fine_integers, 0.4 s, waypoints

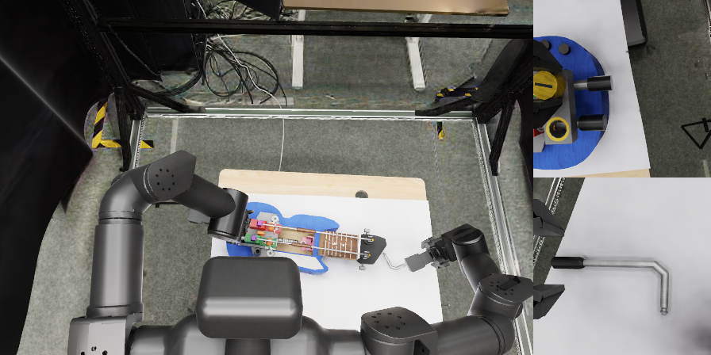R 290 -593 66, 6 -13 -99, 91 42 0, 54. L 323 71 154, 1 0 -100, 98 -20 1, 31. Camera 59 -16 1364, 36 -1 -93, 3 -100 2
28984,-59316,6571,16331,25441,-1139,5363,32313,7098,15368,24242,19885,33,3072

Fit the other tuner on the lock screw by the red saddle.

28995,-59320,6570,16334,25443,-1141,5448,32370,7191,15535,24267,19925,47,4572
